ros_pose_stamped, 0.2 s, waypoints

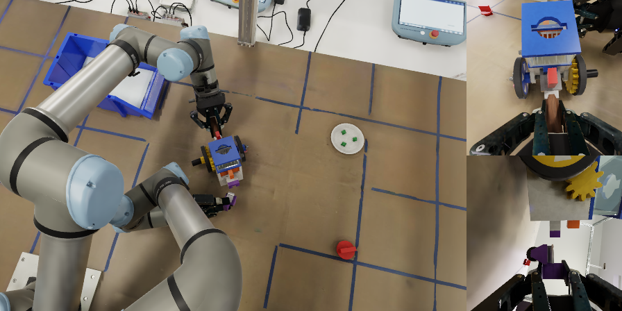R 386 -73 86, 36 -93 0, 24 10 97, 34. L 606 12 61, -57 -29 -77, -45 89 -1, 23. Camera 256 -122 972, 30 7 -95, 22 -98 0
right_pose: {position: {x: 0.3860, y: -0.0727, z: 0.0860}, orientation: {x: 0.671, y: 0.220, z: 0.037, w: 0.707}}
right_gripper: {position: 0.0343}
left_pose: {position: {x: 0.6065, y: 0.0115, z: 0.0611}, orientation: {x: 0.218, y: -0.915, z: 0.082, w: 0.330}}
left_gripper: {position: 0.0230}

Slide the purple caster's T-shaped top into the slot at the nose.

right_pose: {position: {x: 0.3782, y: -0.0745, z: 0.0889}, orientation: {x: 0.672, y: 0.218, z: 0.035, w: 0.707}}
right_gripper: {position: 0.0086}
left_pose: {position: {x: 0.6065, y: 0.0115, z: 0.0612}, orientation: {x: 0.218, y: -0.915, z: 0.082, w: 0.330}}
left_gripper: {position: 0.0003}
